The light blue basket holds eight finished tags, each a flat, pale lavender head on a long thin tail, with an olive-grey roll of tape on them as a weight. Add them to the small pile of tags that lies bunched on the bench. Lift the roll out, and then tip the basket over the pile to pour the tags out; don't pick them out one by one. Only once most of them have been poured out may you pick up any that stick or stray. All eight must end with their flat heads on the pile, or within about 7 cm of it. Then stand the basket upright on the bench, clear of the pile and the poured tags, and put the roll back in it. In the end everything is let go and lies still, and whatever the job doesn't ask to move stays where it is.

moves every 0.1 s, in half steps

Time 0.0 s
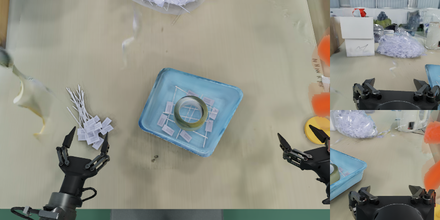C575 R587682284480558579597502523090e636594148 L449674282515525596599499484090e424656125

R492500501
R484502503498500500500
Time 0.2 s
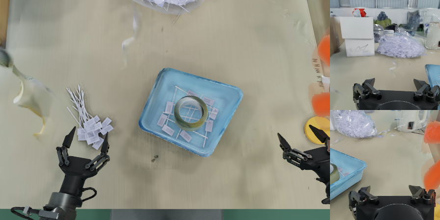C575 R586682284480558579597502523090e636594149 L449674282515525596599499484090e424656125

R459504507494500500494
R445504510490502499494
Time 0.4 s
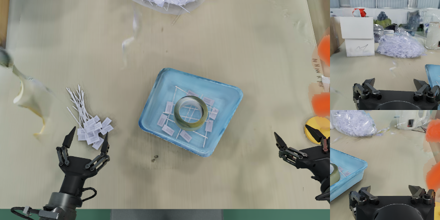C575 R585683284482560578598502521089e637594151 L449674282515525596599499484090e424656125

R427502513490498499490
R423502515492498497493
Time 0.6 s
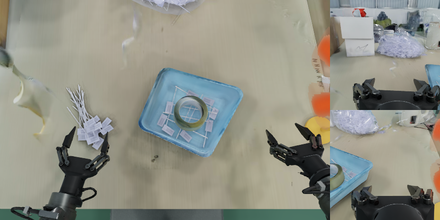C575 R579683285483563576598502520084e639594159 L449674282515525596599499484090e424656125

R421504515490498497491
R417504515490496499494
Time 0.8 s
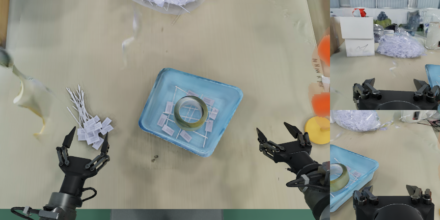C575 R571685287484566573598503519077e640592173 L449674282515525596599499484090e424656125

R419502517492496497491
R421506515490498497493
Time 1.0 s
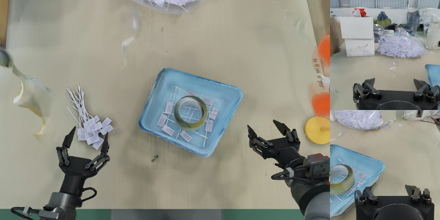C575 R565685288485569571598503518073e640590186 L449674282515525596599499484090e424656125

R419506513490498497491
R419502517490496497494
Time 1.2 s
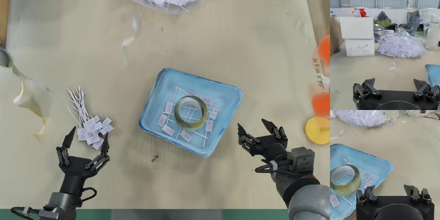C575 R558686289486572568599503517068e638588199 L449674282515525596599499484090e424656125

R421504515490496497491
R425502519492498497494
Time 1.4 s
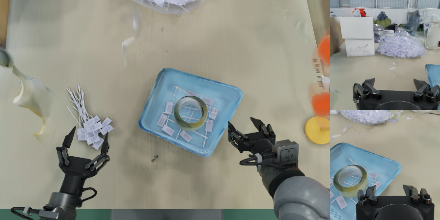C575 R552686290487574566599503517065e635586207 L449674282515525596599499484090e424656125

R427506515492498497491
R435504514492498497494
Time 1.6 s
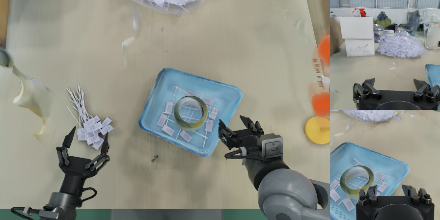C575 R546687291488576564599503516060e630585218 L449674282515525596599499484090e424656125

R449502509494498498500
R459500509496498500493
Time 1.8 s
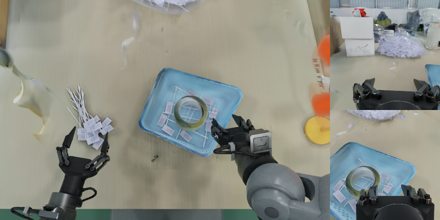C575 R540687292488578562599502516056e626585225 L449674282515525596599499484090e424656125

R466504506496500500494
R472502506
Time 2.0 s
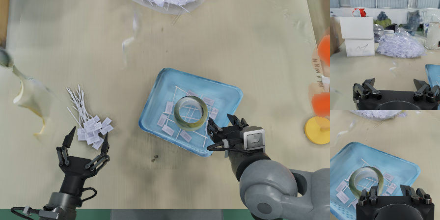C575 R537688293488579561599502516052e623585229 L449674282515525596599499484090e424656125

R476502504498500500500
R482502505
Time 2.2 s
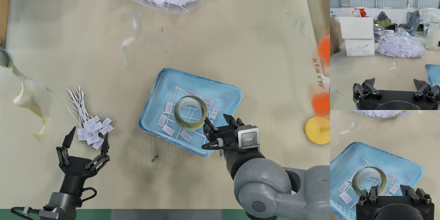C575 R535688293488579560599503516051e621585231 L449674282515525596599499484090e424656125

R486500505498500500500
R486502503
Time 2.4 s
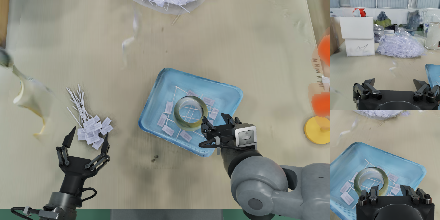C575 R534688294488579560599503516051e620585233 L449674282515525596599499484090e424656125

R486500503498500498500
R486502501
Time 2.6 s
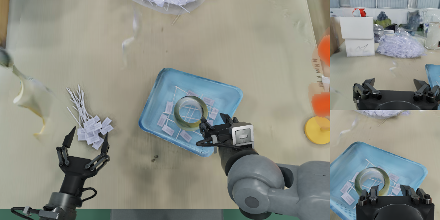C575 R533688294489580559599502515051e619585234 L449674282515525596599499484090e424656125

R488500503
R494502502
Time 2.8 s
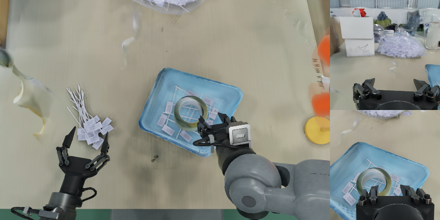C575 R532688294489580559599502516051e618585235 L449674282515525596599499484090e424656125

R498500500
hold
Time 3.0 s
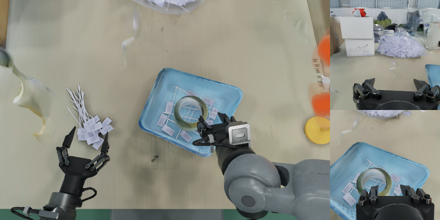C575 R532688294489580559599502516051e618585235 L449674282515525596599499484090e424656125

hold
R498508504
R497516510
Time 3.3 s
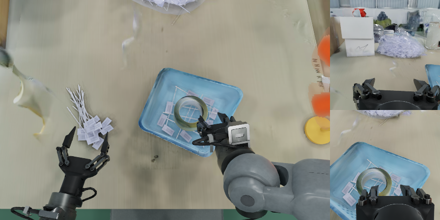C575 R532689294489580559599502515051e617585236 L449674282515525596599499484090e424656125

R495534522
R494550530 Le472492504
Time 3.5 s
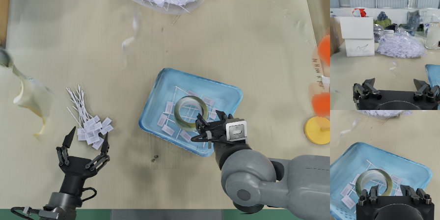C575 R531692297489580559599502515051e616587237 L448674282515525596599498485090e423655125

R494560532 Le466492506
R494562532
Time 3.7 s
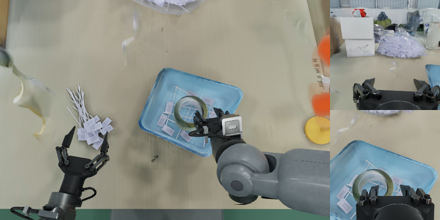C575 R530698301489580559599502515051e614589240 L448674282515525596599499484090e421655126

R494554528
R494546524
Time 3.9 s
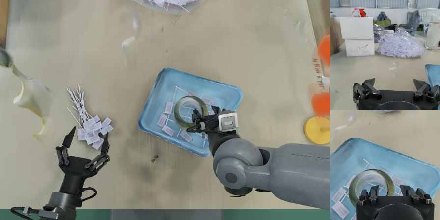C575 R530703303489580559599502515051e611592242 L449674282515525596599499484090e421655126

R495530516498500500486
R497520510498500500486 Le478494505
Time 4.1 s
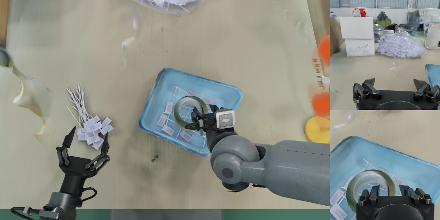C575 R530706305489580559599502515044e610593243 L448674282515525596599498485090e420655126

R500510504500500500460 Le478494505
R500504500500498500460
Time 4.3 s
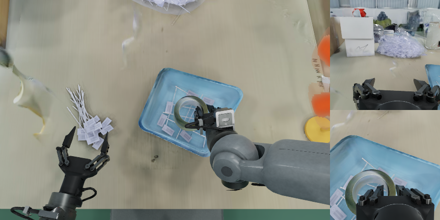C575 R529706305489580559599502515025e610593243 L449674282515525596599499484090e418654126

R498502500500498500470
R502502498498500500481
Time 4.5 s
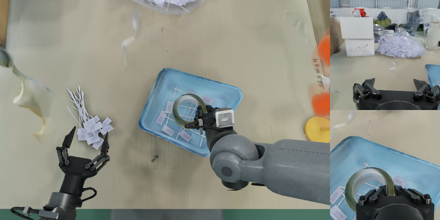C575 R529706305489580559599503515019e610593243 L449674282515525596599499484090e418654126

R502502498498500500481 L506500506500502502500
R502500498500500500481 L511500511
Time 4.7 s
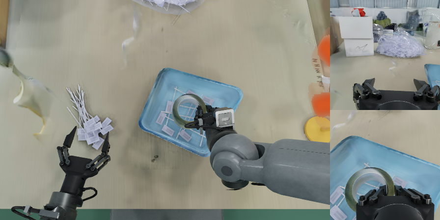C575 R529706305489580559599503516019e610593243 L449674282516525595599499484090e418655127

R502488498 L526498526496506506500
R502476498 L538498539493508510500
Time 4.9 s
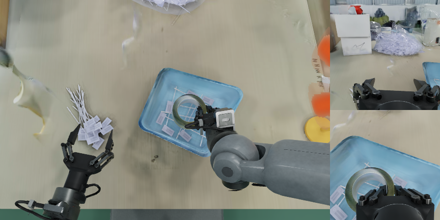C575 R529705305489580558599503516019e610592243 L452675285518528594598501481090e417657131

R502450500506500500490 L543488547497510512492
R500426504510500501490 L547492547495510510492
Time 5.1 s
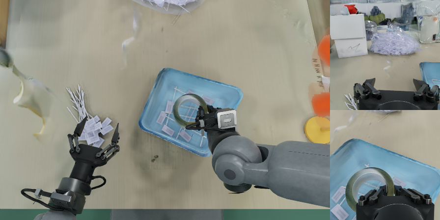C575 R530701304489579560599502516019e612591242 L457674289520531593597505478085e416661138

R498440504510500503490 L532494534497508508494
R500438504510500503490 L528492532498508506494e478516557
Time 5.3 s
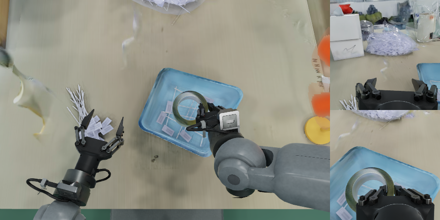C575 R529695304488578562599502516019e613589240 L460674293522532592597506475081e415664144

R506430500512502503490 L534500534495508508495e478518567
R502428504514502503490 L534494534497508508500
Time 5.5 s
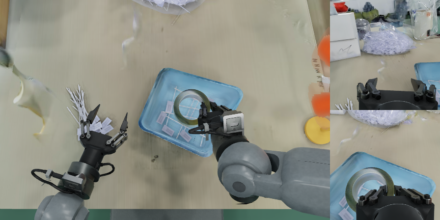C575 R530690304488576564599502516019e615587239 L463673295523534591596508473078e414665149

R516438499512502503490 L540496539495508510495
R530444494510502503490 L545496547493510512500
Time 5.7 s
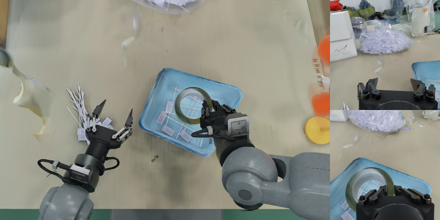C575 R530684304487573567599502516018e617586236 L467674299524537590595511470077e413667156

R555462492508506501490 L553490552495512512493e386462657
R569480488506508500490 L549494551495512516495
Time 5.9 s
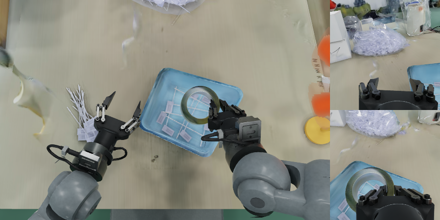C575 R536680303488571570599502514018e622584230 L474672305527540587593513466072e401663174

R577490485502508500490 L550500535495512516494
R577490485502508500490 L557500520497512512500
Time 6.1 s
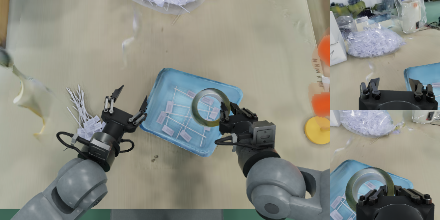C575 R543679301490570570599502512018e627585223 L479672308529543586591516462068e394658188

R577488487504508500490 L558506496497508510494
R575490485504508502490 L557508482497504508500e494476568
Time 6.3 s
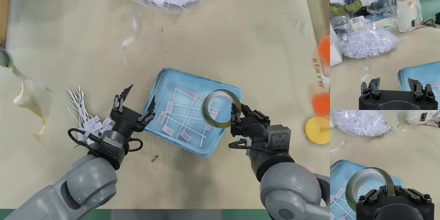C575 R550678299491570571599502510018e632585215 L485673307529545585590518460065e393655196

R577490485504510502490 L564508470498506506495
R577490485502510500490 L564502470500506504500
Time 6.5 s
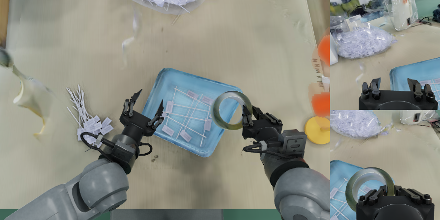C575 R557678298493569572600502508018e635586206 L491674305529546584589520458063e394654201

R575490485502508500490 L568504468498504502495
R575488487504508502490 L566506468498504504500e522494556
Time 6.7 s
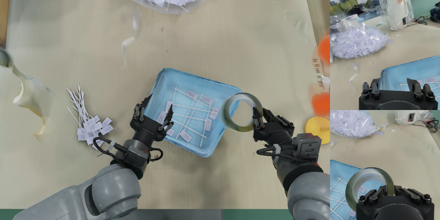C575 R564677296494569573600502506018e638587197 L498675301530547583588520457060e396654206

R579490485504510502490 L566504468498506504494e526492556
R579490485504510500490 L566504470500506504500
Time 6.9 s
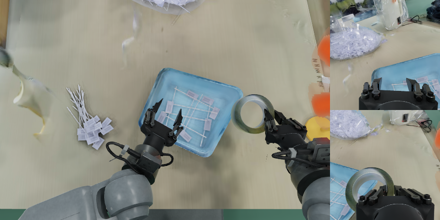C575 R571676295496568573600502504018e640589187 L505675298531548582587521455057e399654211

R575490485504510500490 L564506470500504504495
R571490487504510502490 L564508468498504504500e543500549
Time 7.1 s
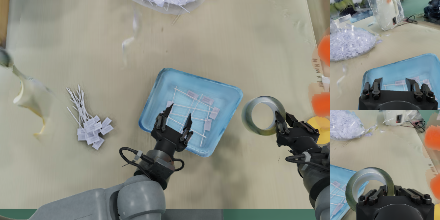C575 R578676293498567574600502502018e641591179 L511676295531549582586522454054e404655215

R553492489502508502490 L562508470498504504495e543496551
R540490497502506500490 L562506472500504504500
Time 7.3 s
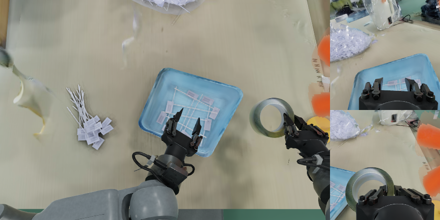C575 R582676292499567574600503499018e640593173 L516676293531550581586522453052e407655218

R520492501 L564508470498504504495
R510494503 L564508470498504504500e558502538
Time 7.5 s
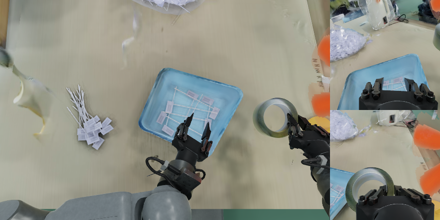C575 R584675291500567574600502499018e640593171 L524677288532551580584523451049e414657222

R502494504 L560508472498502504495e554496540
R502494504 L550510477
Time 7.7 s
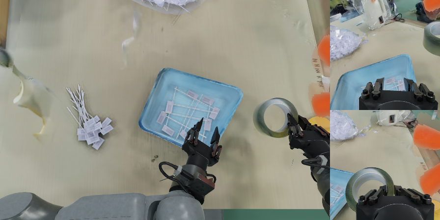C575 R584675292500567574600502498018e640593171 L530678286532552579584523451046e419657225

R502494504 L537508482500502504500
R500498502 L527510488e524486530
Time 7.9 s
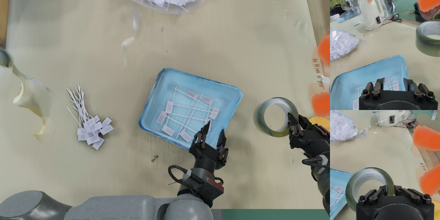C575 R584675292500567575600502498018e640593171 L533678284532552579583524450045e422657226

L525510488e520478537
L520506493
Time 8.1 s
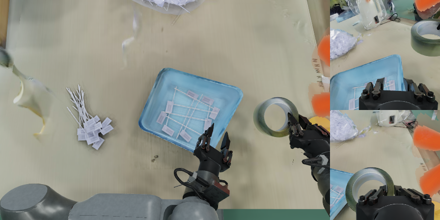C575 R584675292500567575600502498018e640593171 L537679282532552579583524450045e425655230

L516508493
L512506495e512478529
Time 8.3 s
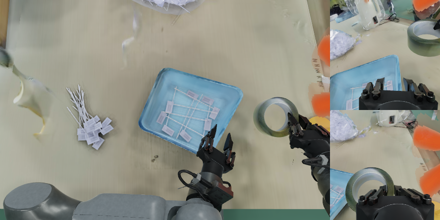C575 R584675292500567575600502498018e640593171 L538680281532552579583524450045e427655231

L508506495e510470537
L508500501
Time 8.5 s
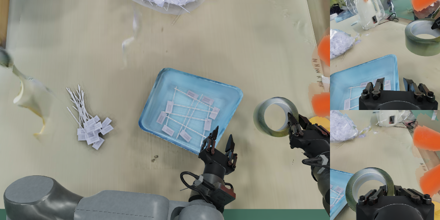C575 R584675292500567575600502498018e640593171 L539680281532552579583524450045e427652234

L510504499
L512506497e513484521
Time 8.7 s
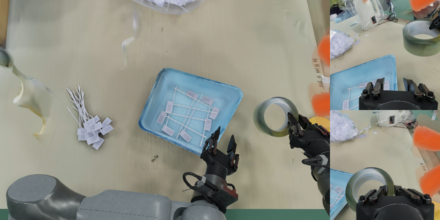C575 R584675292500567575600502498018e640593171 L541680281532552579583524450045e429652235

L506504496e508478527
hold
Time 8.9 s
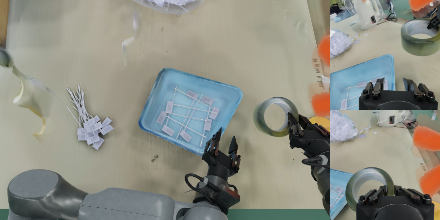C575 R584675292500566575600502498018e640593171 L542681280532552579583524450045e430650238

hold
hold
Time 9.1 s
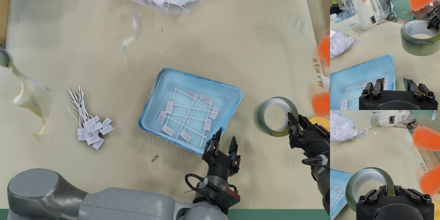C575 R584675292500566575600502498018e640593171 L542681280532552579583525450045e430649238

hold
L498508506
L497514508
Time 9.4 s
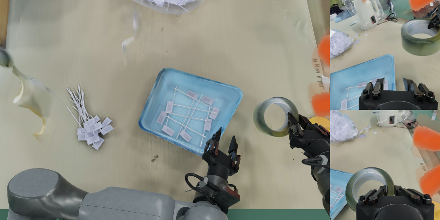C575 R584675292500566575600502498018e640593171 L542682280532552579583524450045e430649238

L497530514
L493544520e493490508
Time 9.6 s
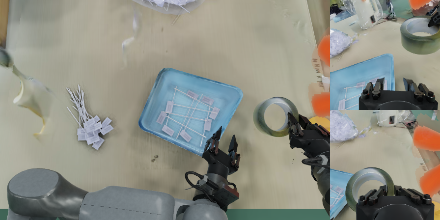C575 R584675292500566575600502498018e640593171 L542683281533552579583524450045e430649238

L488554523e492492505
L490552527
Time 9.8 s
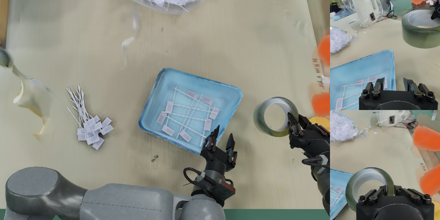C575 R584675292500566575600502498018e640593171 L542689284533552579583524450045e429648239

L491544521
L491538517
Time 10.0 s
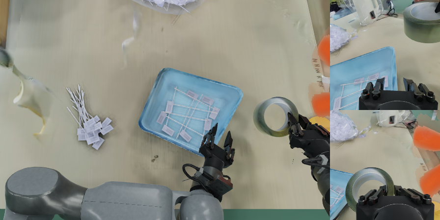C575 R584675292500566575600502498018e640593171 L541693286532552579583524450045e429648239

L493526510
L494518506
